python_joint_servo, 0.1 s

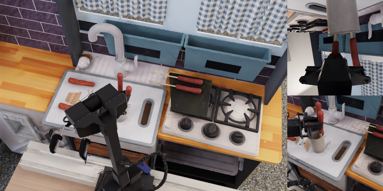R joints 52 7 53 -80 83 -24, 242 54 132, 71 -67 -22, 70 70 11, 11. Camera -223 -94 878, 54 11 -84, 22 -98 1
arm.servo_j([0.905, 0.116, 0.917, -1.388, 1.445, -0.412])
arm.gripper.move(0.011)

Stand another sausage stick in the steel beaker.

arm.servo_j([0.889, 0.126, 0.920, -1.385, 1.422, -0.404])
arm.gripper.move(0.030)
